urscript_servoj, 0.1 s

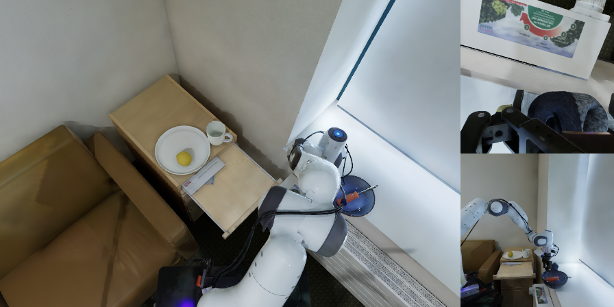R joints -30 44 -1 -96 0 140 0, 578 -339 59, -2 0 -100, 52 85 -1, 89. Camera 66 46 1290, 44 -1 -90, 1 -100 2
servoj([-0.5186, 0.7742, -0.0107, -1.6805, -0.0073, 2.4377, 0.0016])
rq_move(1)

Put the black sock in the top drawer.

servoj([-0.5236, 0.8068, -0.0087, -1.6378, -0.0027, 2.4466, -0.0005])
rq_move(0)
